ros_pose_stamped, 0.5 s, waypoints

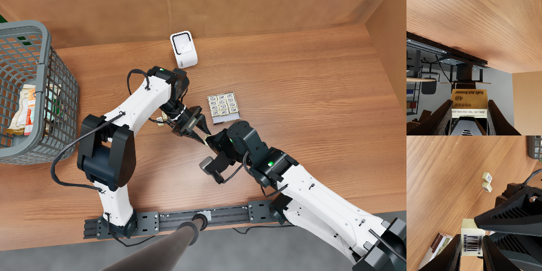R 224 -43 150, 49 58 -65, 42 50 76, 19. L 237 -26 152, -53 -62 -58, 77 -64 -1, 31. Camera 20 -10 824, 32 -2 -95, -9 -100 -1
right_pose: {position: {x: 0.2241, y: -0.0433, z: 0.1503}, orientation: {x: 0.311, y: 0.854, z: 0.390, w: 0.146}}
right_gripper: {position: 0.0190}
left_pose: {position: {x: 0.2373, y: -0.0263, z: 0.1523}, orientation: {x: 0.804, y: 0.378, z: -0.419, w: 0.188}}
left_gripper: {position: 0.0307}

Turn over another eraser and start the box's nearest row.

right_pose: {position: {x: 0.2273, y: -0.0452, z: 0.1642}, orientation: {x: 0.311, y: 0.846, z: 0.403, w: 0.155}}
right_gripper: {position: 0.0124}
left_pose: {position: {x: 0.2418, y: -0.0236, z: 0.1585}, orientation: {x: 0.803, y: 0.381, z: -0.413, w: 0.197}}
left_gripper: {position: 0.0522}
